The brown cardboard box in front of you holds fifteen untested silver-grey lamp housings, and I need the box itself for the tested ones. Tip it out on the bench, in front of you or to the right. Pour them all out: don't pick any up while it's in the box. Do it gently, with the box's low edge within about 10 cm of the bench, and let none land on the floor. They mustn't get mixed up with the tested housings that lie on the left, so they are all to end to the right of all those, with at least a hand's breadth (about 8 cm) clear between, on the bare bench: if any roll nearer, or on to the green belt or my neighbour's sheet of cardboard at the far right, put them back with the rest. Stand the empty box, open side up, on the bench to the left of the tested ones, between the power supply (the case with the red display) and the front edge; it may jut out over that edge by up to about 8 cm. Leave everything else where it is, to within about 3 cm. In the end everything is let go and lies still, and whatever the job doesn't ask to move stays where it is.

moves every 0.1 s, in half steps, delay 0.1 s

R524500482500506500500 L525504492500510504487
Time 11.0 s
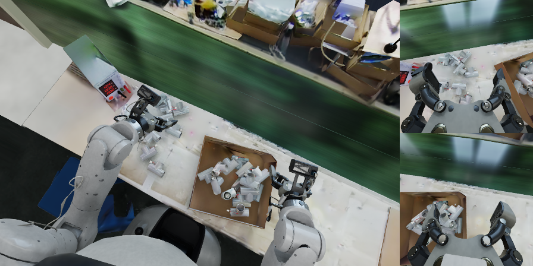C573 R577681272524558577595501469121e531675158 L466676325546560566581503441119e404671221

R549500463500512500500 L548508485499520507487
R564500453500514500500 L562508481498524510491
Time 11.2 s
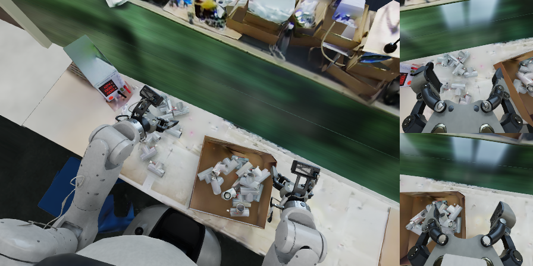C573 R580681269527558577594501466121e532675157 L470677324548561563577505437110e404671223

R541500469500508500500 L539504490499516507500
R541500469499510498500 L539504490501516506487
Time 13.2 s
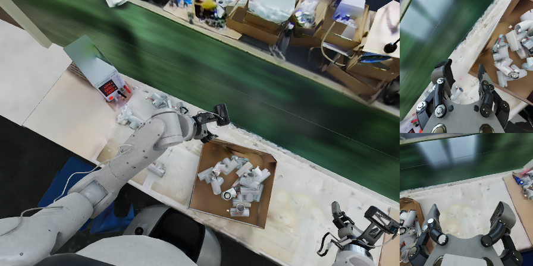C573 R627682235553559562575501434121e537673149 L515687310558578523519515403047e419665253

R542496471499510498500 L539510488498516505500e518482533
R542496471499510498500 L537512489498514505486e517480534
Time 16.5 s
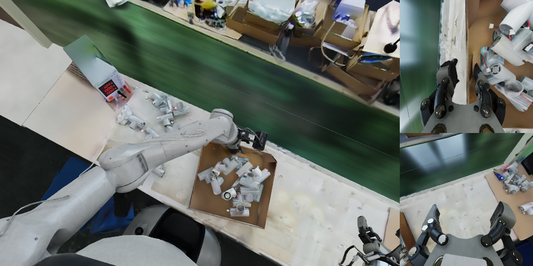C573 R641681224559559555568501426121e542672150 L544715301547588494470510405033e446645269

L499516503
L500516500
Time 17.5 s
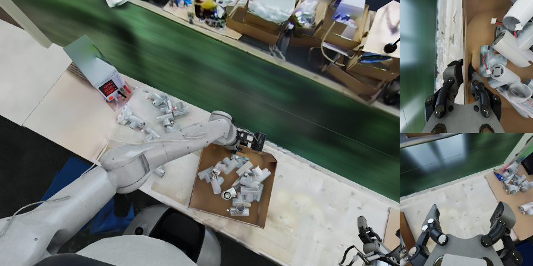C573 R641681224559559555568501426121e542672150 L544718301548588495470510405007e447645269

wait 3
L512468506506502499494
L526434507512504497494
L542410513517504494494
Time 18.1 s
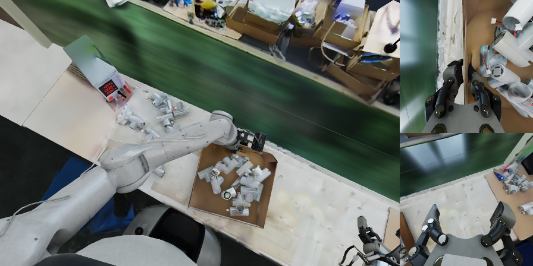C573 R641681224559559555568501426121e542672150 L545714301547588497468514406007e446644269

L549402514518502491494
L554398516522504490495
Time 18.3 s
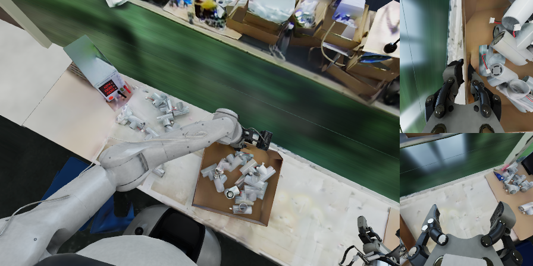C573 R641681224559559555568501426121e542672150 L549705303548588503468521407006e447643270

L561396515523506489494
L564396522527506487494
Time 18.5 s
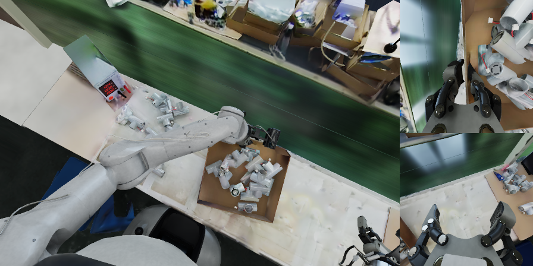C573 R641681224559559555568501426121e542672150 L554696305551585509468529410006e449640271

L567396528531506487494
L569398529535506485494
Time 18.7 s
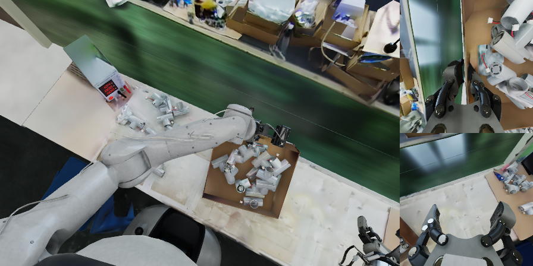C573 R641681224559559555568501426121e542672150 L561684309556581520468544416006e452636272

L569402524536508487494
L566412512536508487494
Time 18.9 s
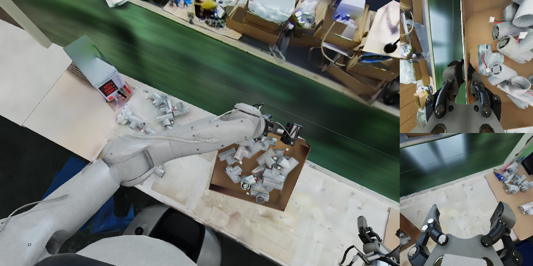C573 R641681224559559555568501426121e542672150 L568675312559575529468555423006e455633273

L565416502538508486494
L566422490538510486494
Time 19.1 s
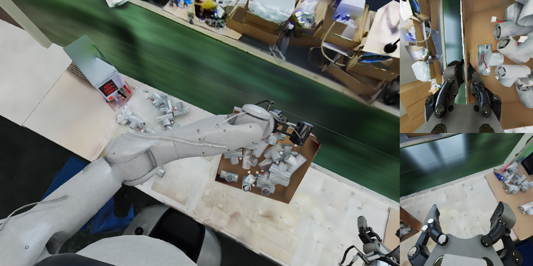C573 R641681224559559555568501426121e542672150 L572670313562570536468564430006e457631272

L568424485538510486494
L564436485536510487494
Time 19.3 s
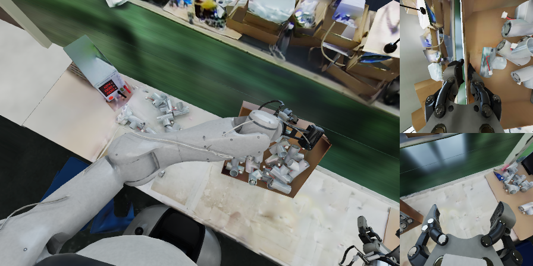C573 R641681224559559555568501426121e542672150 L580661311568559544470576443007e460628271

L558444483535510485494
L547456477536510483494
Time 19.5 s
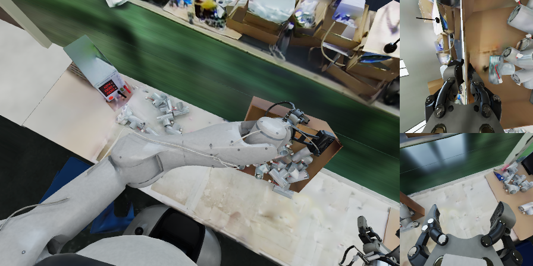C573 R641681224559559555568501426121e542672150 L585656310572549549473585454007e462627270

L540464467536512483494
L528476453532512484494
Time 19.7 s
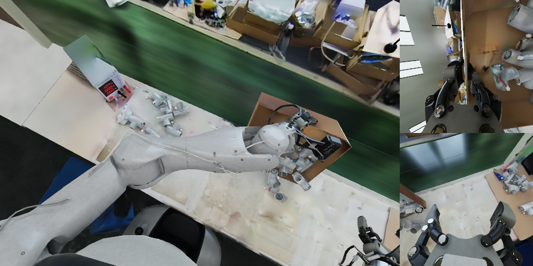C573 R641681224559559555568501426121e542672150 L587653308575541551476590464007e462627270

L520482444530510483494
L503490441528508484494
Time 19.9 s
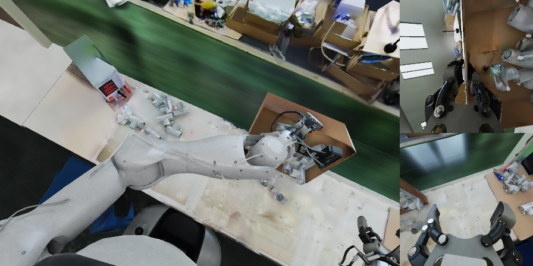C573 R641681224559559555568501426121e542672150 L589651302580528553481596477007e461630269

L487496446528506484494
L478500440526506485494
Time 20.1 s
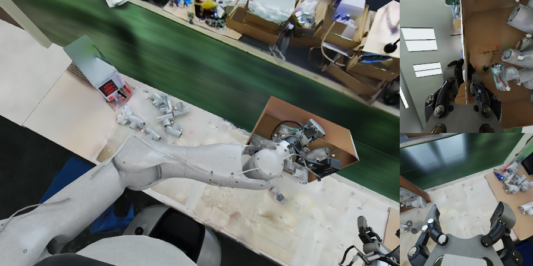C573 R641681224559559555568501426121e542672150 L588651298582521554485598485006e459632270

L473500431524506486494e474522506
L484500452514504491495
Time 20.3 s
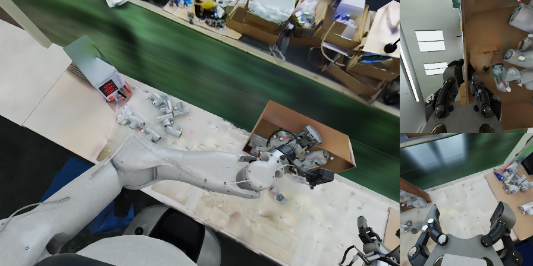C573 R641681224559559555568501426121e542672150 L585651292583512554490599494006e457634270

L484500452514504493495
L474494446521502488495
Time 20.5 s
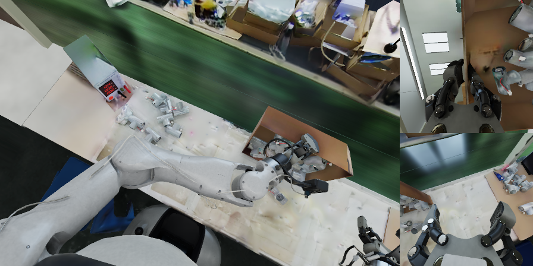C573 R641681224559559555568501426121e542672150 L583651287584505554493600501006e455636270

L482500453514502491495
L483502451514502491495
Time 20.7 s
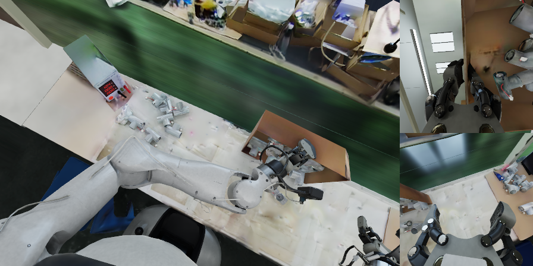C573 R641681224559559555568501426121e542672150 L581652283584502554494600505006e454637270

L474496446522502485495
L468504429523504484495
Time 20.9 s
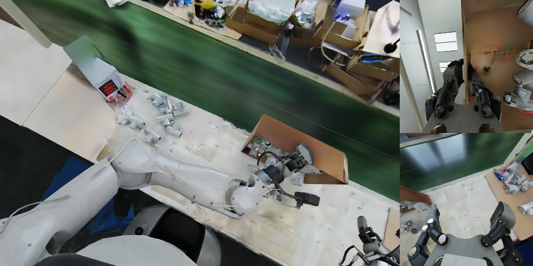C573 R641681224559559555568501426121e542672150 L578652277584491554501599515006e453640269

L464510431524504486495
L478508455516504492495
